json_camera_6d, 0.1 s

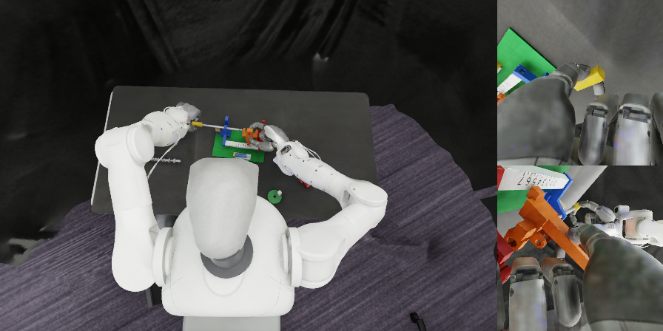R 4 -125 1228, -87 0 50, -14 96 -25, 13, tips -36 -88 193, -34 -107 192, -17 -77 100, 3 -78 93, 23 -84 83. L -226 -177 1282, -4 30 95, 8 -95 30, 14, tips -41 83 194, -41 107 195, -20 75 101, 1 77 96, 18 80 85. Camera 1240, 1 -30 -95
{"right": {"position": [0.004, -0.125, 1.228], "rotation": [0.478, 0.291, 0.829, -0.142, 0.957, -0.254], "gripper": 0.013, "thumb": [-0.036, -0.088, 0.193], "index": [-0.034, -0.107, 0.192], "middle": [-0.017, -0.077, 0.100], "ring": [0.003, -0.078, 0.093], "little": [0.023, -0.084, 0.083]}, "left": {"position": [-0.226, -0.177, 1.282], "rotation": [-0.996, -0.084, -0.018, 0.075, -0.951, 0.300], "gripper": 0.014, "thumb": [-0.041, 0.083, 0.194], "index": [-0.041, 0.107, 0.195], "middle": [-0.020, 0.075, 0.101], "ring": [0.001, 0.077, 0.096], "little": [0.018, 0.080, 0.085]}}

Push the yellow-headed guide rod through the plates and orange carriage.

{"right": {"position": [0.001, -0.125, 1.228], "rotation": [0.478, 0.290, 0.829, -0.142, 0.957, -0.253], "gripper": 0.000, "thumb": [-0.036, -0.087, 0.193], "index": [-0.034, -0.107, 0.192], "middle": [-0.017, -0.077, 0.100], "ring": [0.003, -0.078, 0.093], "little": [0.023, -0.084, 0.083]}, "left": {"position": [-0.226, -0.177, 1.282], "rotation": [-0.996, -0.084, -0.018, 0.075, -0.951, 0.300], "gripper": 0.000, "thumb": [-0.042, 0.083, 0.194], "index": [-0.041, 0.106, 0.195], "middle": [-0.020, 0.075, 0.101], "ring": [0.001, 0.077, 0.096], "little": [0.018, 0.080, 0.085]}}
